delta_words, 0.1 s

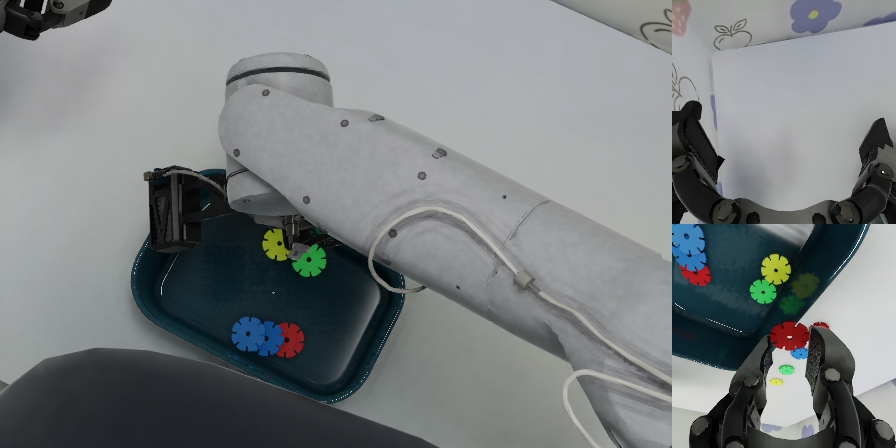R -35 931 190, 1 100 0, -8 0 100, 30. L -236 794 380, 48 58 66, 80 3 -60, 121. Camera 1037, 0 98 18, 100 0 0

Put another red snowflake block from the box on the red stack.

R right 29 away 21 cw 18 close 7
